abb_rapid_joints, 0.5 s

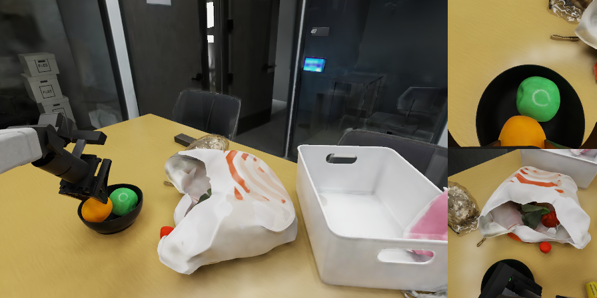R joints 42 95 83 -43 13 16, 312 248 102, 56 20 -80, 36 -93 2, 54. Camera 72 -319 510, 74 49 -46, 54 -84 -2
MoveAbsJ [42.3,95.1,82.6,-43.1,13.2,16.4], vmax, fine, tool0;
g_MoveTo 54.0;

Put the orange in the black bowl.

MoveAbsJ [42.3,93.1,79.0,-39.2,12.9,16.6], vmax, fine, tool0;
g_MoveTo 50.4;
